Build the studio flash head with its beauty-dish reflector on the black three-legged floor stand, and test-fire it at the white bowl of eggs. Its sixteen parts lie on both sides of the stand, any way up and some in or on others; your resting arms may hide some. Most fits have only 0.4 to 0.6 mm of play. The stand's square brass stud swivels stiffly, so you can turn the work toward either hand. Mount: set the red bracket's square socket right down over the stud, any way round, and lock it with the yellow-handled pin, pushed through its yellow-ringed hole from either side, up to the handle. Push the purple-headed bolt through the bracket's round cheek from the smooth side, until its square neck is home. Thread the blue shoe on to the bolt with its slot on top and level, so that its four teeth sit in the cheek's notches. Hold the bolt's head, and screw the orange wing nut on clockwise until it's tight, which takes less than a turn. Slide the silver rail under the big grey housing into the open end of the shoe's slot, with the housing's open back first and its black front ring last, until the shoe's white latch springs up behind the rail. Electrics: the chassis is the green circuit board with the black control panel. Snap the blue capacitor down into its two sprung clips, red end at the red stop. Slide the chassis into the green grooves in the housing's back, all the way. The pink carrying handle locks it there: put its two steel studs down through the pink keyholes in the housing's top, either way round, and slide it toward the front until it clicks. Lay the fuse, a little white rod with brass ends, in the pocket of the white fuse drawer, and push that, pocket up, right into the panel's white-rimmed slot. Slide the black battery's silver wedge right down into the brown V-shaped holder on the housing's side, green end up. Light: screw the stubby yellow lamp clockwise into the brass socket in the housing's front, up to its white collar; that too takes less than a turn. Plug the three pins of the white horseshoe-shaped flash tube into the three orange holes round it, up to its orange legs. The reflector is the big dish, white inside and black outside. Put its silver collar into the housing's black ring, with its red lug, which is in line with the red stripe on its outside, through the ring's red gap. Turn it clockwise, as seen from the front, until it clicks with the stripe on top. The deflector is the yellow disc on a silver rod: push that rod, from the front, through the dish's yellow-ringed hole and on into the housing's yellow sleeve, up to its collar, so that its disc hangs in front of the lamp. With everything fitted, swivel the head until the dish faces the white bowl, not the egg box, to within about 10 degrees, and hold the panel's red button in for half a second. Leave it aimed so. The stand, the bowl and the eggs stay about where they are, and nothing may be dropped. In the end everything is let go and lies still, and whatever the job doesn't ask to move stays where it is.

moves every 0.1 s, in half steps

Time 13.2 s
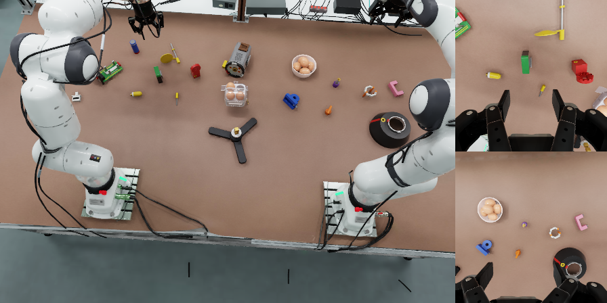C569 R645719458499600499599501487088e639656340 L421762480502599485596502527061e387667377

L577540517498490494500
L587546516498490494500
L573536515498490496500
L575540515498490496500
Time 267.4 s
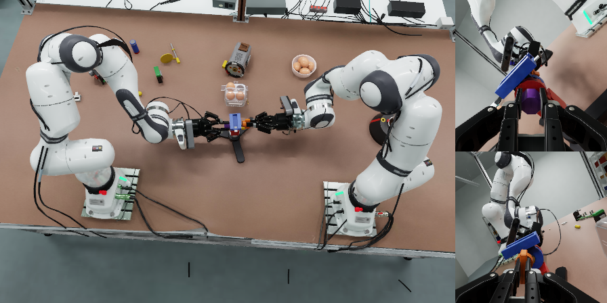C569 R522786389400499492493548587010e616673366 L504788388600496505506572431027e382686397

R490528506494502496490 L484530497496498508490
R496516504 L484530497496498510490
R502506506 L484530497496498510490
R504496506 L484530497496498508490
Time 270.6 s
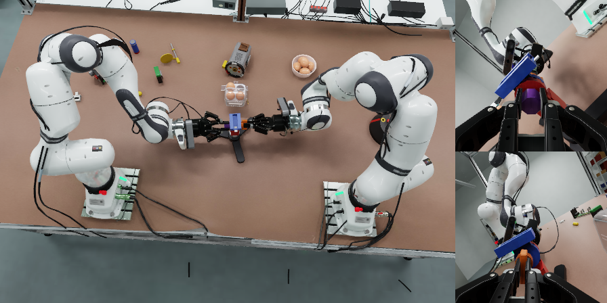C569 R519788389400499494494551586010e614674367 L504788388600496505506572431027e382686397

R478506503 L492512498498500504490
R478506505 L496506498
R478506507 L498502498498500500490
R478508507 L500500498
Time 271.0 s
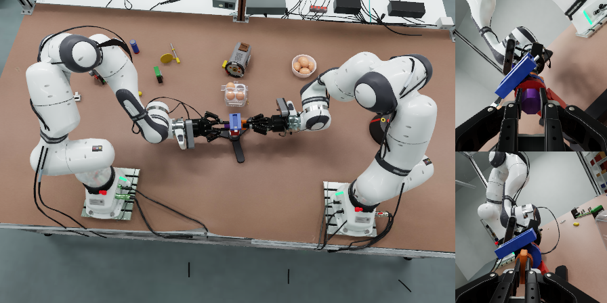C569 R518788389400499494494551586010e614674366 L504788388600496505506572431027e382686397

R478508507
R480508507
R480508507
R482508509
R482508509
R482508507
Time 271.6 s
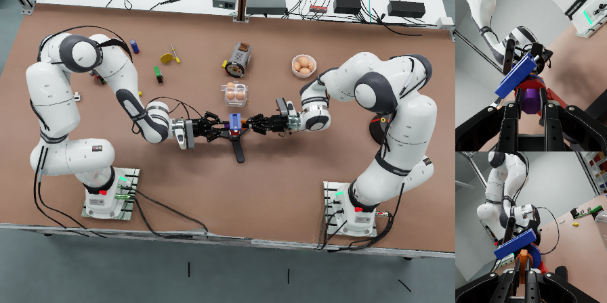C569 R518788389400499495495551586010e613674366 L504788388600496505506572431027e382686397

R482508505
R486506503
R486506503
R484506505 L502496498
R484508507 L504492498
R486514503500500500490 L504492498
R486522501500500498490 L504492498
R485518487500496498490 L504492498
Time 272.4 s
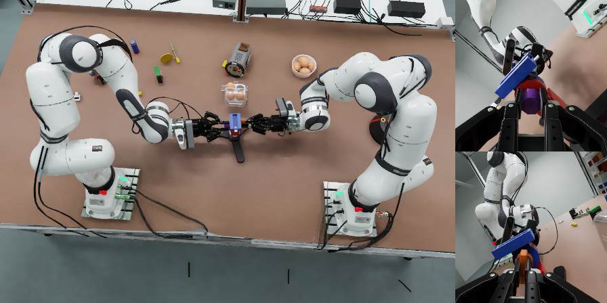C569 R517789390400499495496550586010e613674366 L504788388600496505506572431027e382686397

R483514475500494500490 L504492498
R483496481500494504490 L504492500
R481482487500494508490 L504492500
R484480505500498508490 L504492500
R485480523500502508490 L504492500
R489492526500504506490 L504492500
R491506528500504502490 L504492500
R493514516500502500490 L504492498
R492520506500500498490 L504492498
R492526500 L504492498
R492526498 L504492498
R490520496500498498490 L504492498
R490514494 L504492498
R488508492500496502490 L504492498
R488504490 L504492498
R488502496 L504492498
R488502500500498504490 L504492498
R488502500 L504492498
R488502500 L504492498
R488502500 L504492498
R488502500 L504492498
R488502500 L504492498
R488502500 L504492498
R488502500 L504492498
R488502500 L504492498
R488502500454498502490 L504492498
R488502500410498500490 L504492498
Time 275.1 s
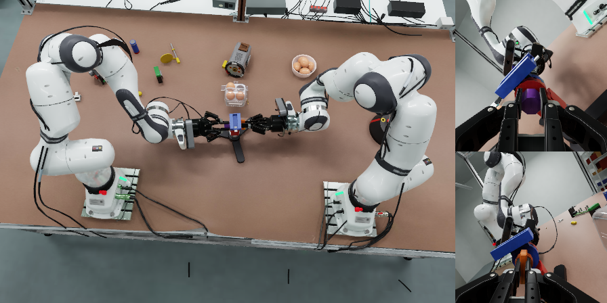C569 R517789390400500496496558581010e613675367 L504788388600496505506572431027e382686397

R488502500372498497490 L504492498
R488500500354496496490 L504492498
R488500498348496496490 L504492498
R488500498346496496490 L504492498
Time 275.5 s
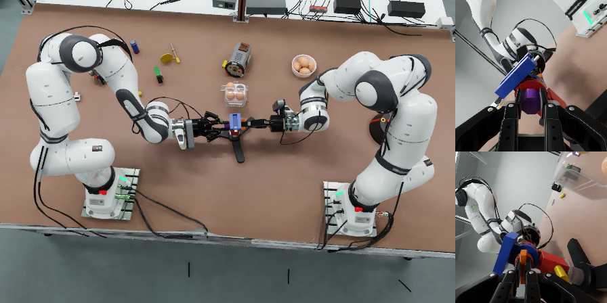C569 R517789390400500497499597523010e615675368 L504788388600496505506572431027e382686397

R490500498344496496490 L504492498
R490500498344496496490 L504492498
R490500498344496496490 L504492498
R490500498344494498490 L504492498
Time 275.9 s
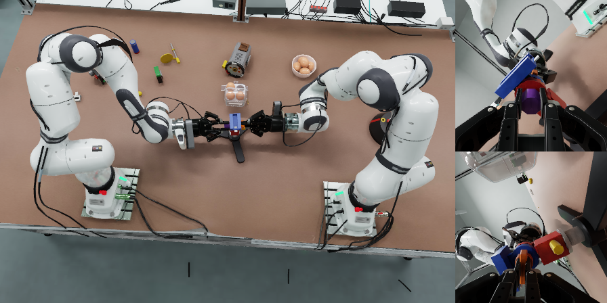C569 R517789390400500497502585447010e616676369 L504788388600496505506572431027e382686397

R492498498346496498490 L504492498
R492498498346496498490 L504492498
R492498500346494496490 L504492498
R492498500344494496490 L504492498
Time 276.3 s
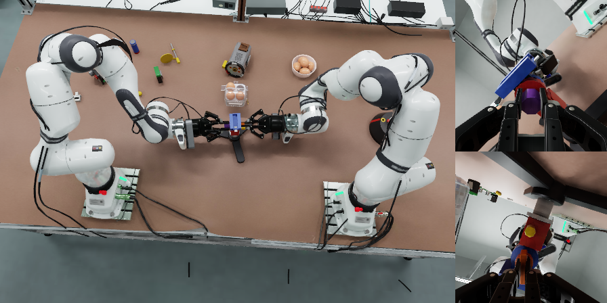C569 R516789390400500497503523403010e618677371 L504788388600496505507572431027e382686397

R494498500344494496490 L504492498
R494498500344496496490 L504492498
R494498500344496496490 L504492498
R496498500344496496490 L504492498
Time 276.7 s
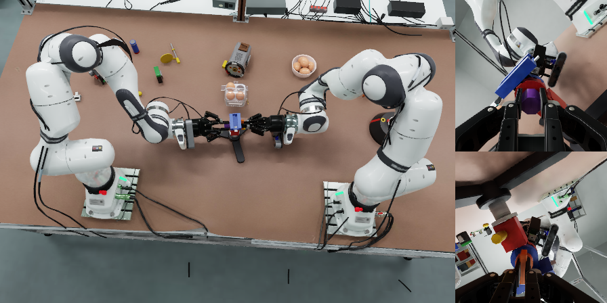C569 R516789390400500496503447416010e620677372 L504788388600496505507572431027e382686397

R496498500344496496490 L504492498
R496500500344496496490 L504492498
R498500500344496496490e531514523 L504492498
R498500500344496496490 L504492498
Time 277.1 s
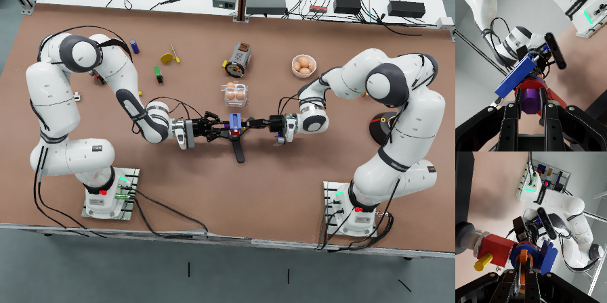C569 R516789390400500496501402479010e623677372 L504788388600496505507572431027e382686397

R498500500344496496490 L504492498
R498500500344496496490 L504492498
R500500502344496496490 L504492498
R500500502342496496490 L504494498
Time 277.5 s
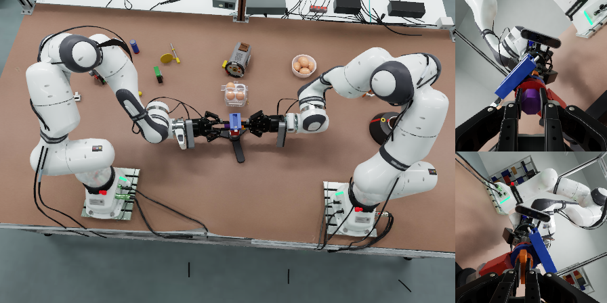C569 R516789390400501496498415553011e626677373 L505788388600496505507572431027e382686397

R500500500340496499490 L502494498
R500500500500500500490 L502494498
R500500500500500500490 L502494496
R500500500524500501490 L502494496
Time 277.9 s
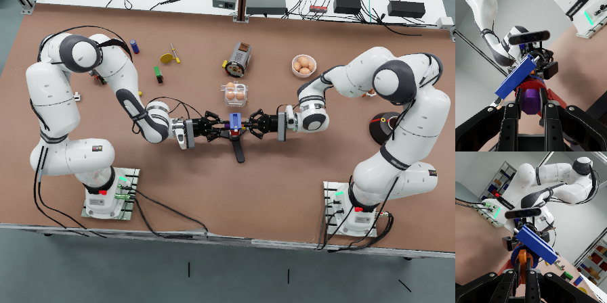C569 R516789390400501496496437577011e627677374 L505788388600495505507572431027e382686397

R500500500518500501490 L502494496
R500500500506500500490 L502494496
L502494496
L502494496
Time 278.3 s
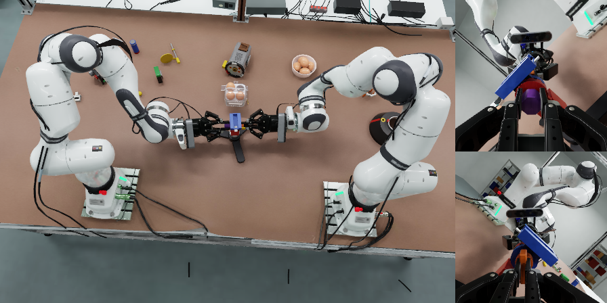C569 R516789390400501496496433574010e627677374 L505788388600495505507572431027e382686397

R500500500502500500514 L498504496
R500500500502500500514 L492514496500500504490
R500500500502500500514 L488522496498500508490
R502502500502500500506 L482532495498498510490
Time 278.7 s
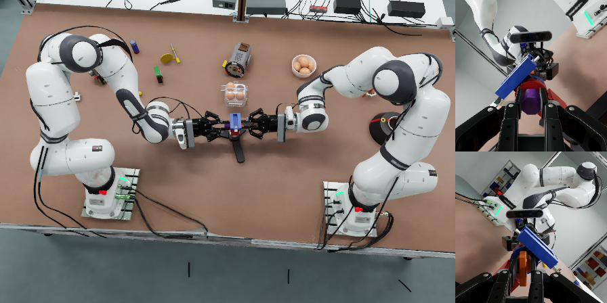C569 R515789390400501496496433574024e627677374 L505788388600495505507572431027e382686397

R522504503 L482532495498498510490
R540502502 L482532495498498510490
R558502504502498500500 L482532495498498510490
R572500499506494500500 L482532495498498510490
